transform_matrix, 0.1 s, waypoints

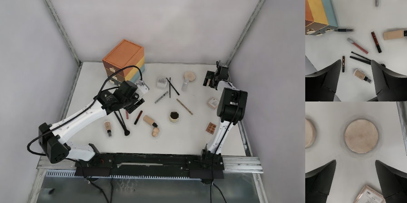R 517 -419 60, 71 -15 -69, -23 -97 -3, 85. L 268 115 220, 63 -24 -74, -67 -65 -36, 67. Camera -196 -7 989, 52 0 -86, 2 -100 1
right matrix: 0.663 -0.228 0.713 0.517 -0.175 -0.973 -0.149 -0.419 0.728 -0.026 -0.685 0.060; gripper: 0.085
left matrix: 0.400 -0.668 0.627 0.268 -0.719 -0.653 -0.238 0.115 0.569 -0.356 -0.741 0.220; gripper: 0.067

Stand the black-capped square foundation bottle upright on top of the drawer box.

right matrix: 0.627 -0.231 0.744 0.533 -0.152 -0.973 -0.174 -0.433 0.764 -0.004 -0.645 0.050
left matrix: 0.330 -0.739 0.587 0.266 -0.793 -0.555 -0.253 0.098 0.513 -0.381 -0.769 0.213; gripper: 0.066
